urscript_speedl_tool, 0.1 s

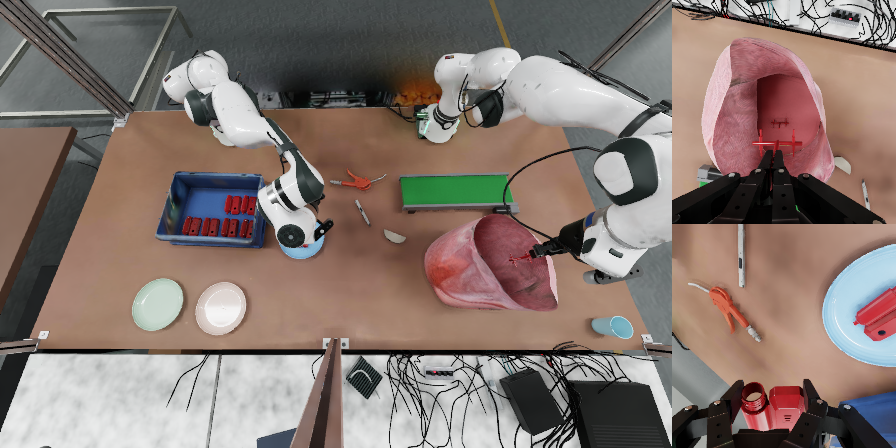R -102 851 398, 4 79 61, -70 45 -54, 66. L 516 639 148, 0 100 -1, -98 -1 -19, 4. Camera 1056, -1 94 34, 100 2 0

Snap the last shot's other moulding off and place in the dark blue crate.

speedl(in_tool([0.000, 0.000, 0.000, 0.00, 0.00, 0.00]), a=5) # right
rq_move(183) # right
speedl(in_tool([0.000, 0.000, 0.000, 0.00, 0.00, 0.00]), a=5) # left
rq_move(254) # left
